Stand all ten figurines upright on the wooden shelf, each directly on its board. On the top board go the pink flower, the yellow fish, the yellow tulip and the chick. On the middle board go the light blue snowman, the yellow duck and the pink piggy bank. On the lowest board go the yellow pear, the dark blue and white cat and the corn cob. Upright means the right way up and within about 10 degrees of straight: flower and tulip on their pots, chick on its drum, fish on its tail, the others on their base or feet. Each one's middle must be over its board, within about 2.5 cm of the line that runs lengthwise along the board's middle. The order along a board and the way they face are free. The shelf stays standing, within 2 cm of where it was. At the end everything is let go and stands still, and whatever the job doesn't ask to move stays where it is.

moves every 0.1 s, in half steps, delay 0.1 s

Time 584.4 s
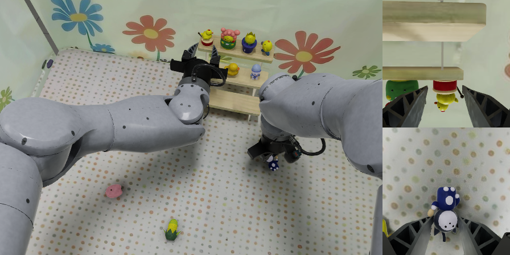C565 R552699319505600492413500450025e559573277 L510666384525519595403500525041e439609290

R482440526545488523490e548418468 L427510405480548520505
R470448540553488527490e550442467 L416520403481544517505
R469458542555492529490 L413530400482542516505
R464462545554496531490 L410532403484538515500
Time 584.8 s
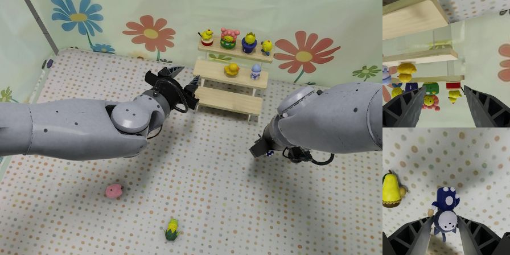C565 R547689327487595527418505443025e568561272 L499669364552536577419494558045e412596286

R461464545553500533490 L412536401485536514500
R458466547552502535490 L410534403485534514500
R458472544551506537490 L410536403485532514505
R461474545550510535490 L413534403487530513505
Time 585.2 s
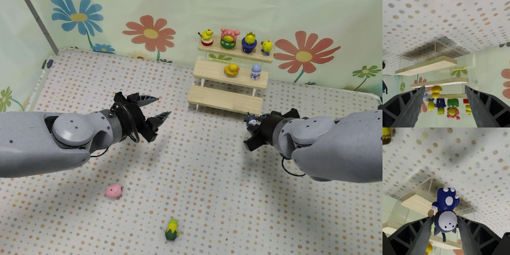C565 R538680338466571562417509445025e577565269 L482676343567549555439495579048e395589273

R460478546548512536490 L412536401489526511500
R458482550546514538490 L412534401489524511500e450496422
R462508546536512530490 L411534400489520509500e455498418
R462528546528508524490 L412534401490516507500
